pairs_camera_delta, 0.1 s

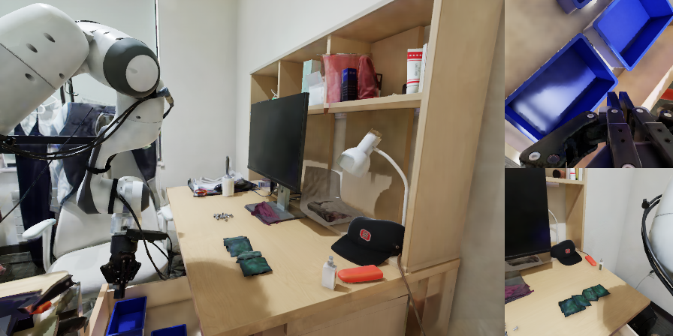R -388 368 714, 6 95 -32, -35 -28 -89, 7. Camera 390, 2 -99 -16

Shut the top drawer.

position x=-52 y=-17 z=+18 rotation rx=+1.2 ry=-24.4 rz=+11.5 grip=-4
